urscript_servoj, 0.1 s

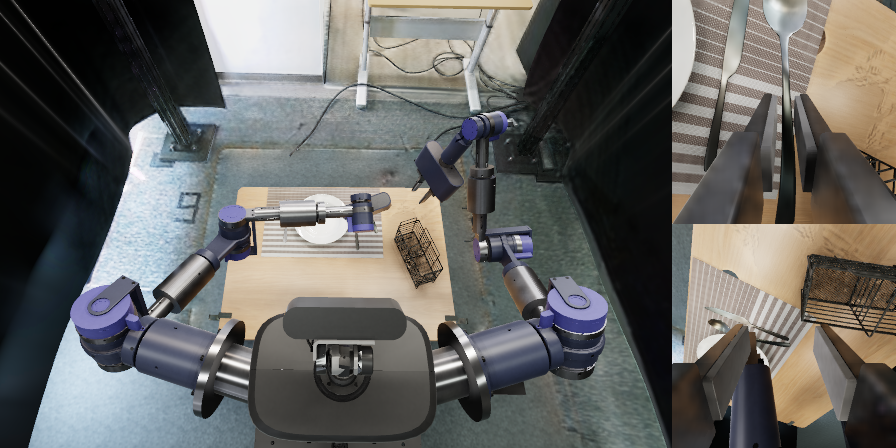R joints 146 -76 -87 -81 30 135 88, 518 -252 265, -3 24 -97, -90 -43 -8, 39. L joints 21 100 -4 -57 -49 71 -105, 532 -108 111, 35 -17 -92, 25 -93 27, 10. Camera -130 15 1315, 46 0 -89, 1 -100 1
servoj([2.5551, -1.3341, -1.5204, -1.4157, 0.5284, 2.3540, 1.5423]) # right
rq_move(143) # right
servoj([0.3593, 1.7407, -0.0628, -0.9971, -0.8561, 1.2443, -1.8335]) # left
rq_move(227) # left

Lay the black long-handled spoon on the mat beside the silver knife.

servoj([2.5570, -1.2890, -1.5527, -1.4011, 0.5814, 2.3417, 1.4939]) # right
servoj([0.3630, 1.7429, -0.0073, -0.9914, -0.8334, 1.1974, -1.7887]) # left
rq_move(240) # left
